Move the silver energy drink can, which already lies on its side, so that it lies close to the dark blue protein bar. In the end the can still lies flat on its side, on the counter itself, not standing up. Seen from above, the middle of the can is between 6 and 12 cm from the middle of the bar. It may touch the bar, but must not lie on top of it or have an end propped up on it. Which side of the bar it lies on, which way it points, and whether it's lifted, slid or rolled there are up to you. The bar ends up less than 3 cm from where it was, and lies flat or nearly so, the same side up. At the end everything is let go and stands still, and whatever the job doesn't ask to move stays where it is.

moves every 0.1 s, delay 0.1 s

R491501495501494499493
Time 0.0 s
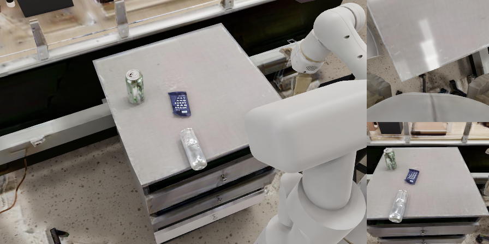C554 R580691421478595520503521402180e617652320

R482503489501488497493
R469504481502481495490
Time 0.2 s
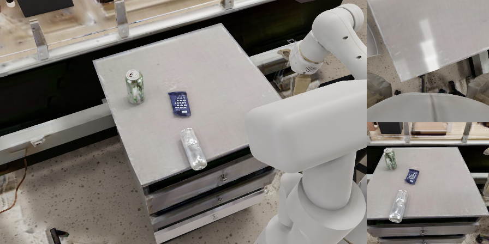C554 R578692420478596519509521403176e617652320

R460505476503475494493
R456505473503473494489
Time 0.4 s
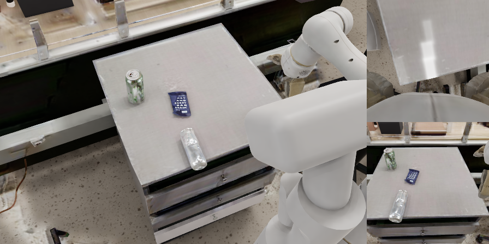C554 R571693416479596517525522406170e617651319

R456506472503473494492
R456506472504472494489
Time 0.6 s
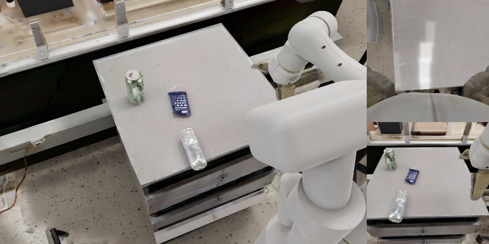C554 R562695411480597514544522413163e616651319

R456506473504472494493
R456507473503472493490
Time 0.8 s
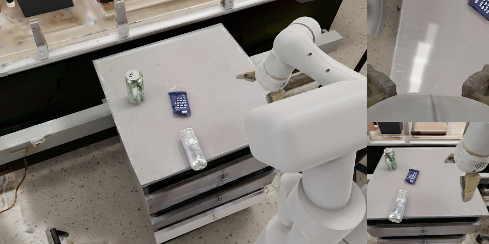C554 R551697405482598513566521428154e614651319

R456508473503472493493
R455509472503472494489
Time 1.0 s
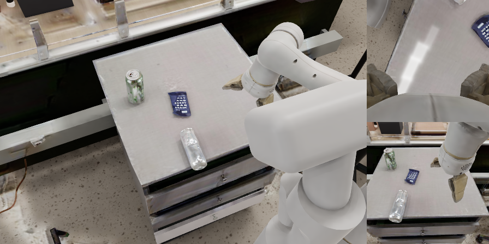C554 R542699400485598511580519443148e612651322

R456510472503472494492
R457511473503472493489
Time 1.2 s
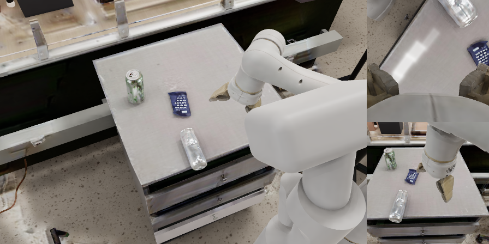C554 R535700396486599510589517457143e611651324

R457512473503472493493
R456514473503472494489
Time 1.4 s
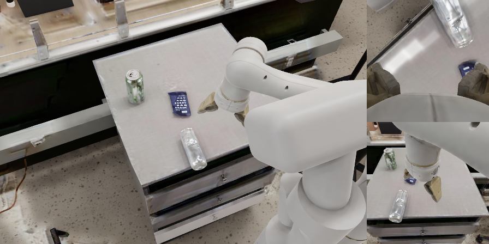C554 R526702391489599510596513476136e608651327

R456517474503472493492
R460520477502474493489
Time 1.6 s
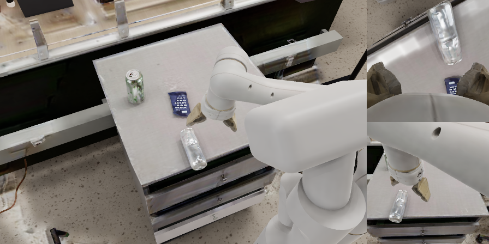C554 R515706384493599511600507501127e604651333

R464522479502475494493
R476521487501482496500
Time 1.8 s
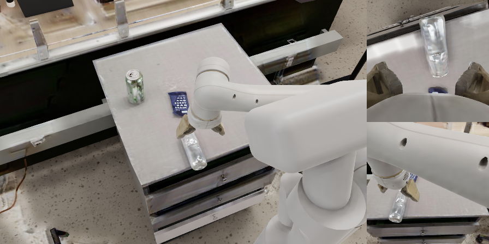C554 R508710381495599512598503519121e600651338

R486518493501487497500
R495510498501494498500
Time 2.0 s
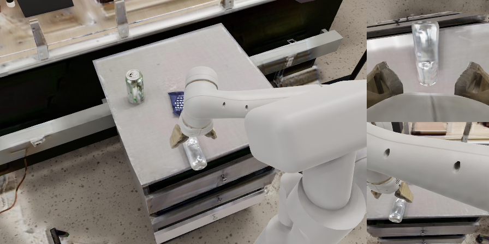C554 R505713379496599512596501526121e598652340

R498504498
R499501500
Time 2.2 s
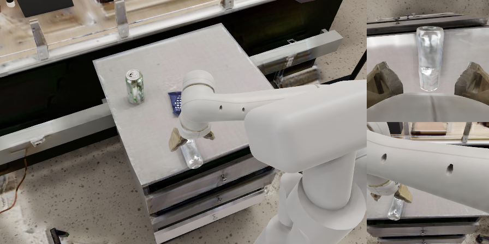C554 R505715379497599512596500530121e597652341

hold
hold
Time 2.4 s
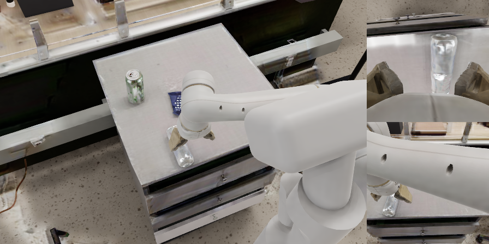C554 R505715379497599512596500530121e597652341

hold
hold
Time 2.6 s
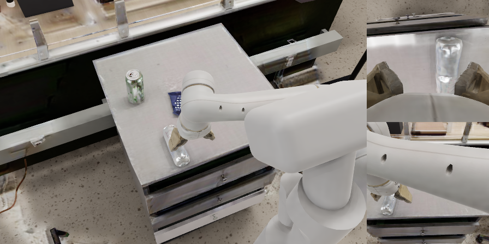C554 R505715379497599512596500530121e597652341

R492499502
R484497504
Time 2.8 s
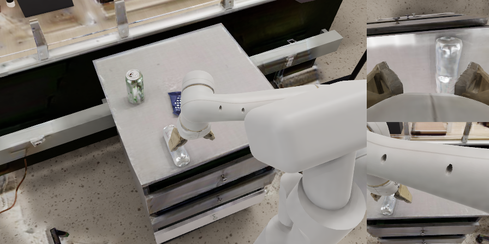C554 R504715379497599512596500529121e597652342

R476497505500498500500
R472497507
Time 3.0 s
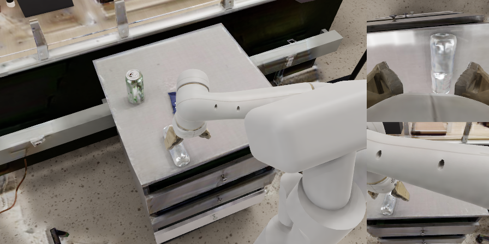C554 R499713380496599513595500530121e593653346

R478507506500499500484
R486517505501499500484
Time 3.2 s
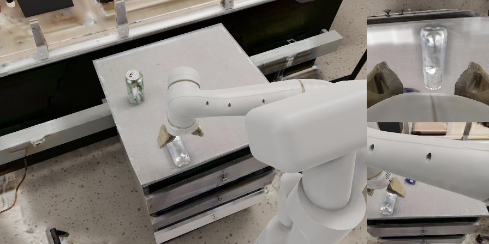C554 R495714381496599513595500531117e590653349

R495520504501500500491
R498519502
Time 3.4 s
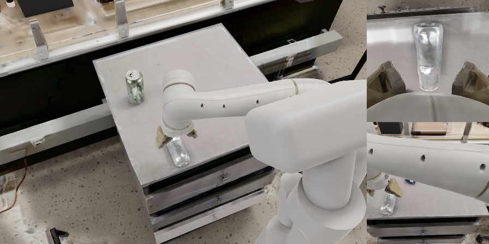C554 R493717382496599514595500531105e588654351

R500516503500500500483
R501515503500500500484
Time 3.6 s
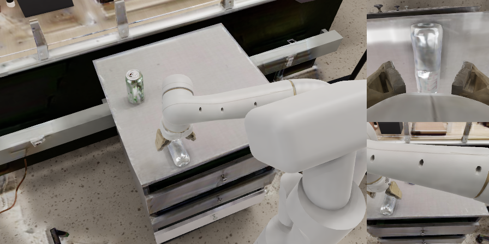C554 R492721383495599514595500532101e588654352

R501512503500500500491
R501509502
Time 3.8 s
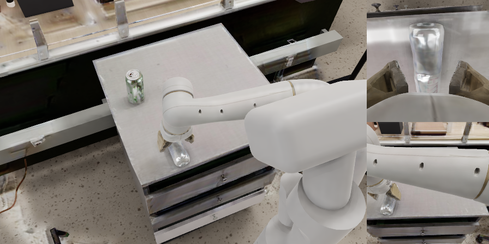C554 R492724383495599514595500532089e588654352

R501506501499500499460e499496497
R502503501499500499460e499495496
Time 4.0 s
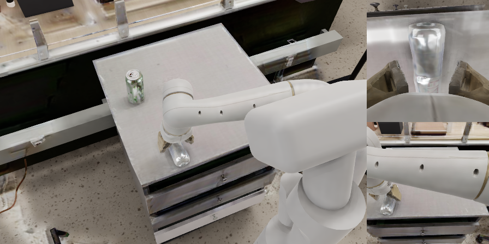C554 R492726384496599513595500531081e588654352

R499498499501499501460
R499498498501500501460
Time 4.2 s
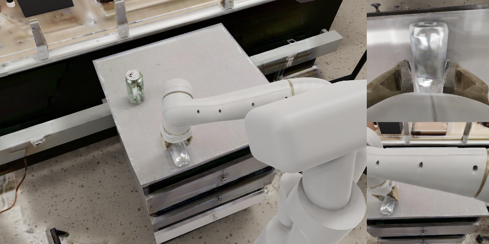C554 R492726384496599513595500531053e587653352

R501498500500500500460
R501498501500500500460
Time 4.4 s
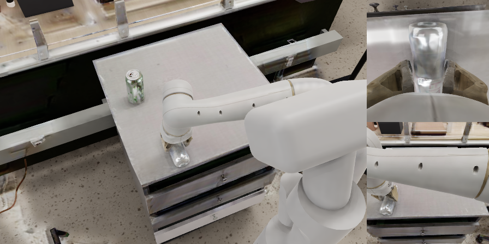C554 R492726384496599513595500532051e587653351

R501499501500500500460
hold
